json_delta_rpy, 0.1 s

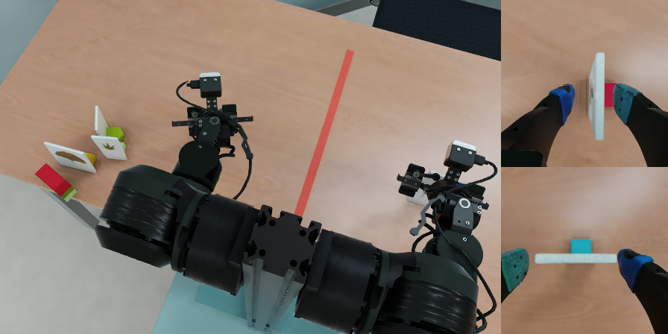R 337 -247 124, 64 -2 -77, -3 -100 0, 74. L 349 245 92, 57 32 -76, 43 -90 -6, 32. Camera -108 -5 970, 38 13 -92, 33 -95 0

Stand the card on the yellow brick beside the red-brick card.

{"right": {"position": {"x": -0.5, "y": 0.7, "z": 4.4}, "grip": 0.78}, "left": {"position": {"x": -0.6, "y": 2.4, "z": 13.4}, "rotation": {"roll": 0.2, "pitch": -0.2, "yaw": 0.6}}}
